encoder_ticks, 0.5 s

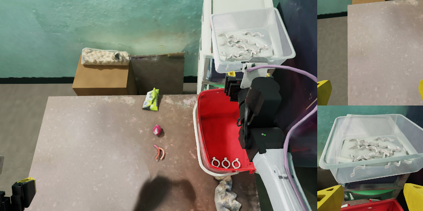R joints 2 99 87 -5 13 -6, 540 -268 313, 94 -19 -30, -14 -98 16, 65. L joints 38 66 78 -69 26 34, 250 350 284, 66 -5 -75, -7 -100 1, 94. Camera 153 -1 864, 46 -2 -89, -1 -100 1
2071,3179,3035,1990,2193,1980,65,2478,2793,2934,1262,2349,2430,94

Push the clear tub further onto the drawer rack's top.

2025,3240,2980,2132,2123,1985,72,2478,2793,2934,1262,2349,2430,94
